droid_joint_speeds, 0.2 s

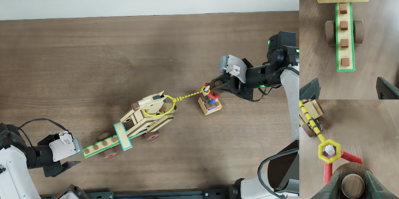R joints -12 96 85 -76 -45 -86, 327 -191 213, 17 68 -71, 97 -24 0, 24. L joints 39 68 46 -81 32 114, 151 260 125, 19 -52 -83, -94 -34 0, 59. Camera 29 31 896, 35 -1 -94, -3 -100 0

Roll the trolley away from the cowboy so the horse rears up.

[0.00, 0.00, 0.00, 0.00, 0.00, 0.00, 1.00, 0.00, -0.01, -0.01, 0.00, 0.00, 0.00, 0.36]
